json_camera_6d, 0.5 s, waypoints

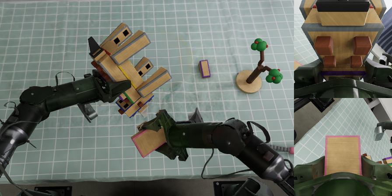R 13 101 651, -73 12 67, -43 -84 -33, 63. L -71 -49 667, 86 -29 42, 51 42 -76, 63. Camera 856, 0 -38 -93
{"right": {"position": [0.013, 0.101, 0.651], "rotation": [-0.527, 0.531, -0.664, -0.434, -0.839, -0.327], "gripper": 0.063}, "left": {"position": [-0.071, -0.049, 0.667], "rotation": [-0.046, -0.862, -0.505, 0.505, 0.416, -0.756], "gripper": 0.063}}

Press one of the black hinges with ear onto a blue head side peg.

{"right": {"position": [0.016, 0.053, 0.624], "rotation": [-0.398, 0.759, -0.516, -0.453, -0.651, -0.609], "gripper": 0.022}, "left": {"position": [-0.071, -0.048, 0.668], "rotation": [-0.045, -0.863, -0.503, 0.507, 0.414, -0.756], "gripper": 0.022}}
